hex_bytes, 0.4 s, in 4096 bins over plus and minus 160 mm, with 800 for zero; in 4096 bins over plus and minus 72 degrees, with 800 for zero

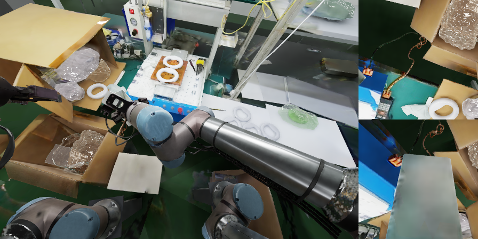R -190 442 306, -53 62 58, -74 -1 -67, 60. L -396 336 245, -5 87 49, -99 2 -12, 88. Camera 760, 7 87 50, 100 -8 0

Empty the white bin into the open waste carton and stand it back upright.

885DDF8B57027DD73AC3D800800800800800800000
